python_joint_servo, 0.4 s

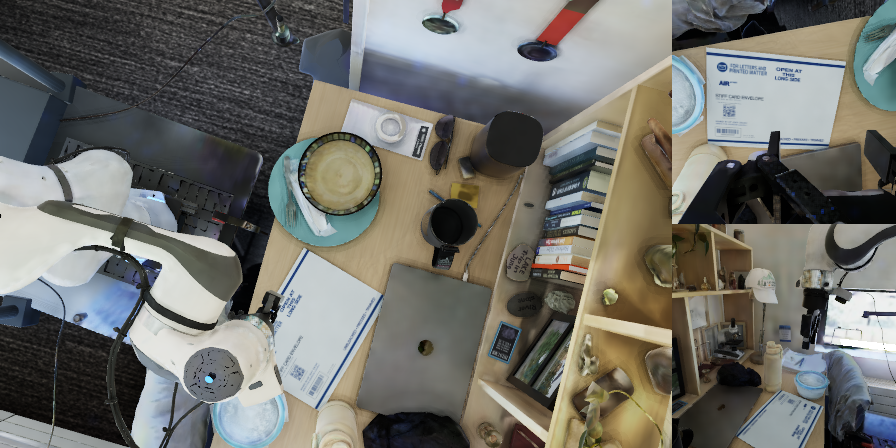R joints -3 -33 -10 -142 0 111 -7, 375 -82 349, 3 8 -100, 12 99 9, 69. Camera 468 56 1367, -3 7 -100, 95 30 -1
arm.servo_j([-0.060, -0.571, -0.182, -2.482, -0.007, 1.942, -0.116])
arm.gripper.move(0.069)

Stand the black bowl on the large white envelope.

arm.servo_j([0.011, -0.530, -0.229, -2.570, 0.135, 2.062, -0.195])
arm.gripper.move(0.060)
